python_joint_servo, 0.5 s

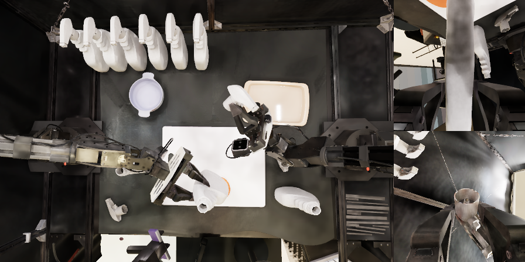R joints 3 4 52 -140 85 26, 109 -66 274, 58 73 35, -68 21 70, 30. L joints -6 -7 33 -70 19 -88, -111 13 222, -40 -78 -49, 83 -53 16, 35. Camera 2 -16 856, 7 7 -100, 1 -100 -7
right.servo_j([0.053, 0.066, 0.912, -2.436, 1.477, 0.450])
right.gripper.move(0.030)
left.servo_j([-0.103, -0.130, 0.579, -1.230, 0.338, -1.532])
left.gripper.move(0.035)

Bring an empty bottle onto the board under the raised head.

right.servo_j([0.103, 0.013, 0.883, -2.502, 1.348, 0.165])
right.gripper.move(0.000)
left.servo_j([0.225, -0.022, 0.490, -1.209, 0.801, -1.334])
left.gripper.move(0.000)
